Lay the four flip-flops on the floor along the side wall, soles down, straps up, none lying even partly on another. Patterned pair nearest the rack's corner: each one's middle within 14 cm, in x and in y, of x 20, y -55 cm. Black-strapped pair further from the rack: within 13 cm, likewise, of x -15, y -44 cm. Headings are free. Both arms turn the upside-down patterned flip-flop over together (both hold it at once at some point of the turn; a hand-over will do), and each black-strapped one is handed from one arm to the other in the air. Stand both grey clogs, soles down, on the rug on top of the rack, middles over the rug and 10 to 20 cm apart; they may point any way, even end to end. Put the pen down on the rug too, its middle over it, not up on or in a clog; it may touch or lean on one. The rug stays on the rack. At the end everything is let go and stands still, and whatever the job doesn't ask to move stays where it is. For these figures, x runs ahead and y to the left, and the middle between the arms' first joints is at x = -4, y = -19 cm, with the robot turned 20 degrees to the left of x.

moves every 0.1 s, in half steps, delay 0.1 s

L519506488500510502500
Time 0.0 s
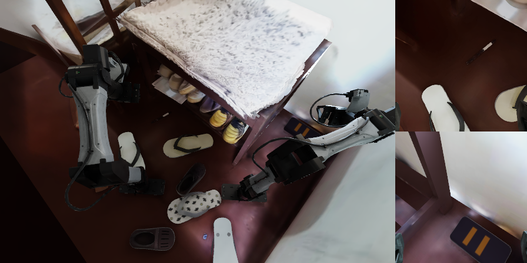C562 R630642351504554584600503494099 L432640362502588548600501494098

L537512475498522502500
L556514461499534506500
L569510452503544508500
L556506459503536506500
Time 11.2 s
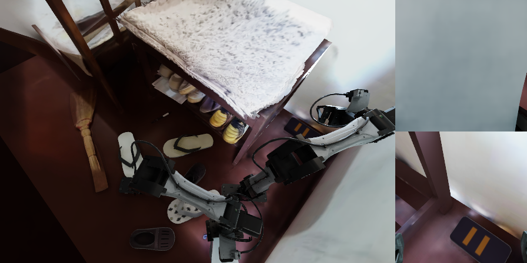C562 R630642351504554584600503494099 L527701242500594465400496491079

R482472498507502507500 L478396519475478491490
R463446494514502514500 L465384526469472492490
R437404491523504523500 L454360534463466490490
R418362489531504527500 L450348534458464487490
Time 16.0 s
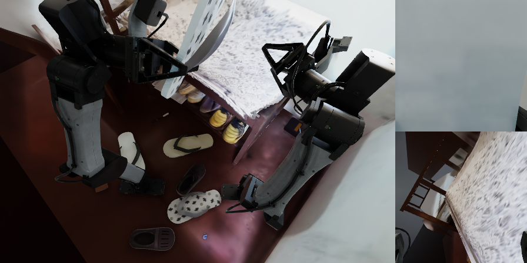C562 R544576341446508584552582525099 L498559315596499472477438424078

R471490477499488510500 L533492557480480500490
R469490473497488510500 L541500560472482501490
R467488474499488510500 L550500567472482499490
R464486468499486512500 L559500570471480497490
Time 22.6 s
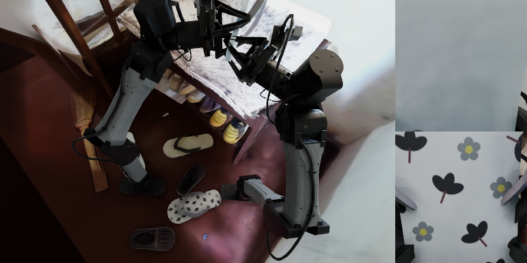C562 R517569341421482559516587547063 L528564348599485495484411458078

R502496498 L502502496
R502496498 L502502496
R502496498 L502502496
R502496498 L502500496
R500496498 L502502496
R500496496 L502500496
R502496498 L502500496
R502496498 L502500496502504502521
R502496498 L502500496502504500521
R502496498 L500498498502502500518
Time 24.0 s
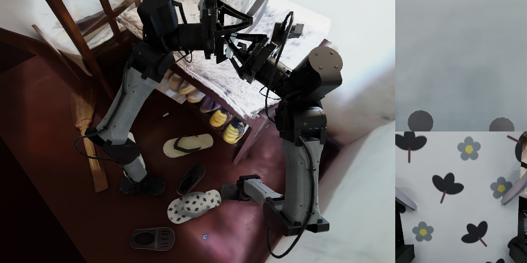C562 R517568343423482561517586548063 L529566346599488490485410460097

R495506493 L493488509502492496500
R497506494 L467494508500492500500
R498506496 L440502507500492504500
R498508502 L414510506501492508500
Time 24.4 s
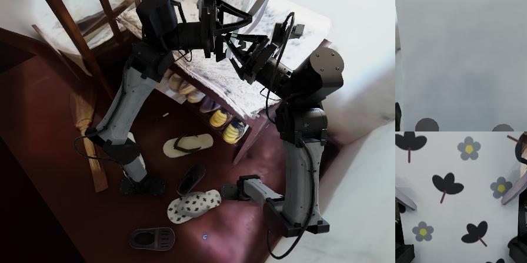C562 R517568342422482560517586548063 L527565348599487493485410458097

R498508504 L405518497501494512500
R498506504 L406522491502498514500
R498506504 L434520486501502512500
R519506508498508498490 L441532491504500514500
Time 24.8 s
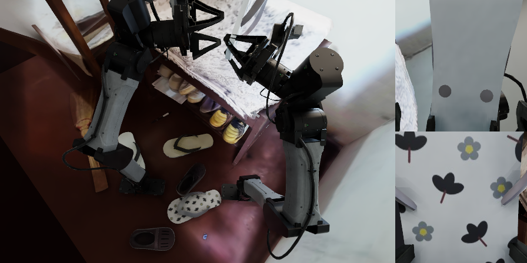C562 R517568341421482559516586548063 L512566351600492502493410458098

R539510509496514496490 L439544497504494516500
R551510508496518496490 L428550504508488517500
R538504502498512496490 L443534495512492513500
R544506497497512494490 L446538490514492513460
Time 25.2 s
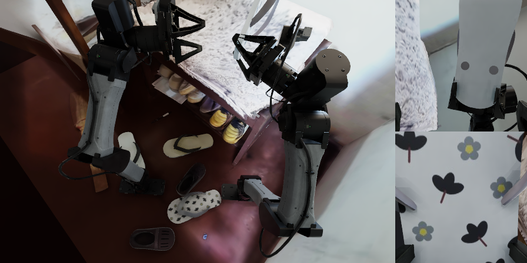C562 R523570344427484566521587544063 L502573353600501509504408460098

R556510499495518493490 L445550492512490515460
R570510500495522493490 L437560497510486517469
R547502492499514492490 L453542495514490513487
R545500487501512490490 L457546497516490512494
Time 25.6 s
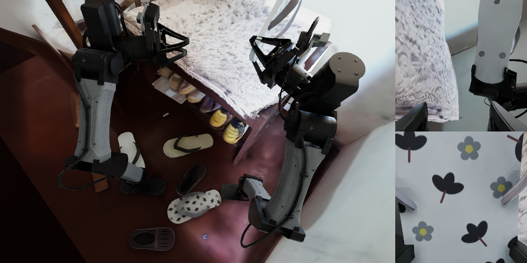C562 R535573346436489576528589536063 L492581355598509519516409461050

R553502486501514488490 L457560497512488515500
R567502488502520486490 L452572500508484517500
R543498487505512487490 L464554498510488513500
R541500485504510485490 L466558504510486515500
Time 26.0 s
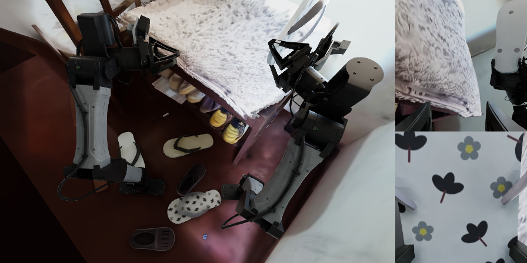C562 R545575346445493584533590529063 L486589355595515526525412461046

R551506486502514486490 L464570506506484517500
R567514490500520486490 L461584511502480520500
R547510490503512488490 L469566510504484516500
R547514490503510488490 L471568507502484516500
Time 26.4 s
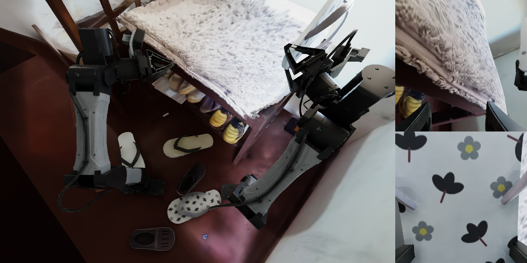C562 R557577344457496590540588524063 L480600357590523536537416461046

R558524493501512488490 L469574508502482518500
R572534494499518490490 L465584510502480520500
R556528495499512490490 L471566507502484516500
R556534497499512492490 L468568506500484516500
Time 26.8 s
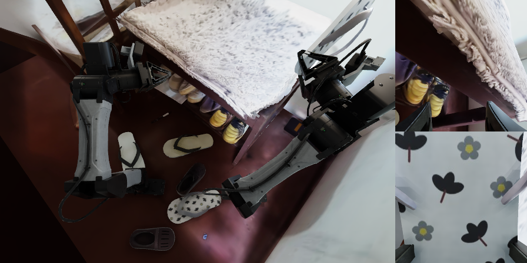C562 R566580343466497594546587519063 L475611358584531544548420465046

R560538495499512490490 L466574506500482518500
R570546494499516490490 L462586504498480520500
R554534494501512488490 L468568504498484516500
R548544496501512488490 L464570502498484516500
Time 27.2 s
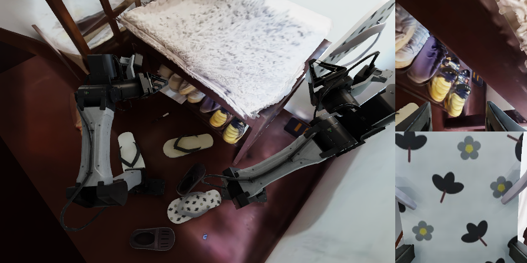C562 R576586342475500597548587513063 L471622359577539551558424470046

R548556498499512490490 L462574502498482518500
R554566498497516490490 L456586499496480521500
R540546497498514486490 L466566498496484517500
R532550498498514484490 L461568496496484517500
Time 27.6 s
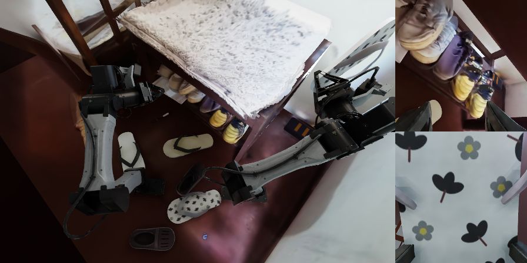C562 R585596342482502598548587508063 L465633360568546557567430477046

R530562500496514484490 L457574495494484519500
R534574502494518485490 L451586492492482521500
R532556502494516485490 L461566493494486517500
R529558503492516485490 L458566489494486517500
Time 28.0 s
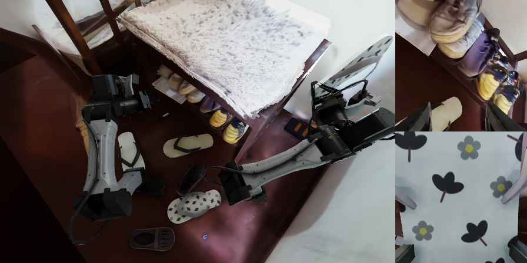C562 R589605342487504599551586503063 L460643360559553560574435484046

R524566501490514485490 L452570485494486519500
R527580503488514485490 L446580482492484521500
R523562503490512487490 L460564487494488517500
R519564504488512485490 L458562483492488517500
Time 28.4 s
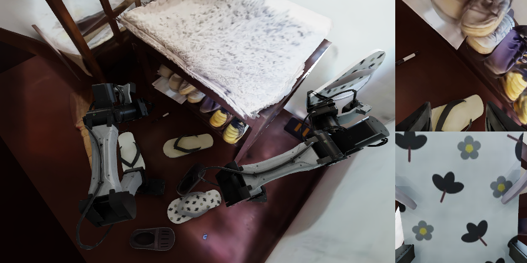C562 R593616342494509599553585495063 L452653358549561563581442493046

R513568505486512484490 L453566479490486517500
R511580505484510482490 L445578474488484520500
R511562505486508484490 L459564477490488515500
R509562505484508484490 L457562473490490515500
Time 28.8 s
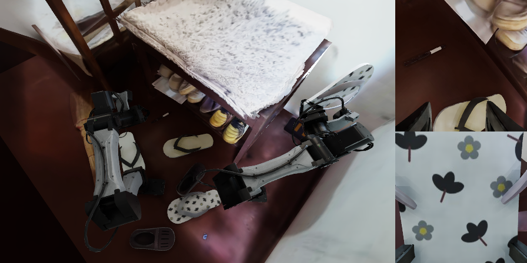C562 R595630343501518598554582484063 L444663356537568563587451503046

R503568506480508482490 L452564467488488518500
R501580506476510483490 L445574462484486520500
R504564504480508484490 L462560466488490516500
R502562500478508484490 L461560462486490516500
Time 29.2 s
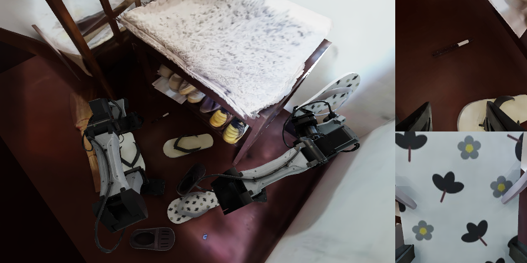C562 R595641344506527596557578474063 L436671352525574562591459512046

R498564498474506485490 L456564455484488516500
R492574497470506485490 L450572450482486518500
R496558496476504485490 L463560458484490514500
R497556492474504485490 L464558454484490516500
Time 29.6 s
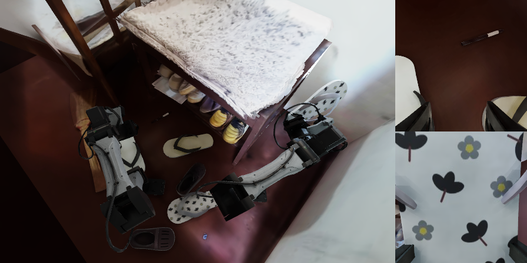C562 R593651344509538592559573465063 L429678347515579559592468520046

R493556489472504485490 L460560448482488516500
R488562487468502486490 L453568441480486518500
R495548489476502487490 L464556452484490514500
R496546484474502487490 L466554450482490516500
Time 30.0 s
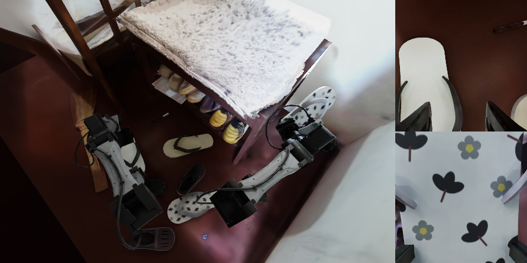C562 R591661343512551585561564453063 L421687340502585553593479530046

R492548481472500487490 L461554444482488518500
R489550479470498487490 L459558440482488518500
R494540483474498487490 L468550449484490514500
R498536482477498489490 L475542457485494512500
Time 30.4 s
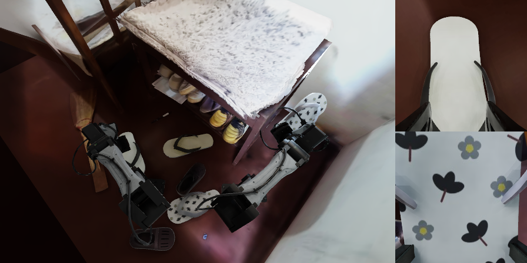C562 R589668341514560579563556446063 L415693333491588546592490538046

R498532482481498490490 L479536462487494510500
R496528482481498490490 L484534464489494509500
R494524485483496492490 L488532467491494507500
R496518486487496491490 L493528473491496505500
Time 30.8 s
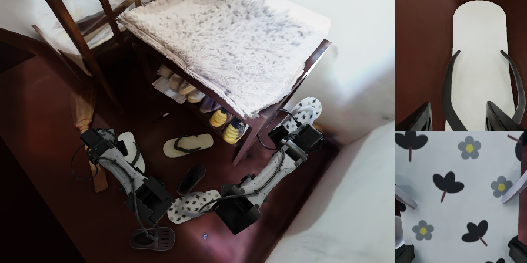C562 R588673338516569571565547440063 L410697327482590540591499542046

R499518488489496493490 L495526476492496503500
R497516490489496495490 L495526478492496503500
R495514491489496495490 L495526478494494501500
R495516491489496495490 L495524478494494501500
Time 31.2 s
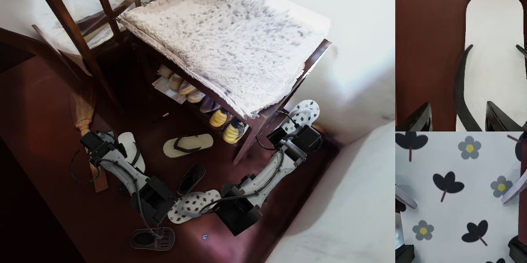C562 R588675336517572568566543438063 L408699325478590537590504544046

R495514493491496495490 L500524480494496501500
R497510494494496497490 L502520486
R498506496496496496490 L505518489
R498504496 L505516491
